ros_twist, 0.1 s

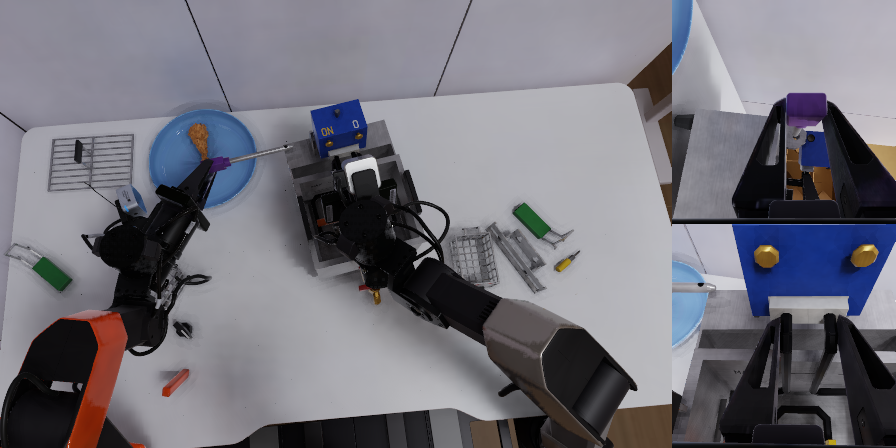R 445 -24 177, 94 15 -32, 16 -99 0, 33. L 466 188 150, 86 -50 -9, 12 2 99, 21. Camera 168 20 837, 27 -3 -96, -10 -100 0

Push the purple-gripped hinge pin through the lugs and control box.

right_twist: {linear: {x: 0.000, y: -0.003, z: -0.053}, angular: {x: 0.00, y: 0.00, z: 0.00}}
right_gripper: {position: 0.000}
left_twist: {linear: {x: 0.001, y: -0.051, z: 0.023}, angular: {x: 0.02, y: -0.02, z: -0.01}}
left_gripper: {position: 0.000}
